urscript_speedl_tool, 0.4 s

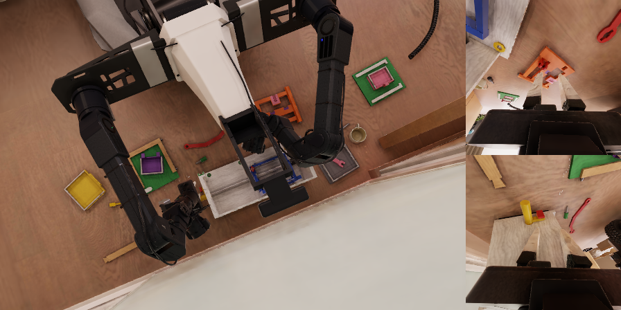R -119 1386 86, 18 91 38, -36 -30 89, 35. L 111 1401 320, 14 97 20, -84 2 54, 26. Camera 1494, 0 99 15, 100 0 0

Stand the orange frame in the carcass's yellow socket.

speedl(in_tool([0.000, 0.000, 0.000, 0.00, 0.00, 0.00]), a=5) # right
rq_move(162) # right
speedl(in_tool([-0.133, 0.011, 0.035, -0.19, 0.00, -0.59]), a=5) # left
rq_move(184) # left
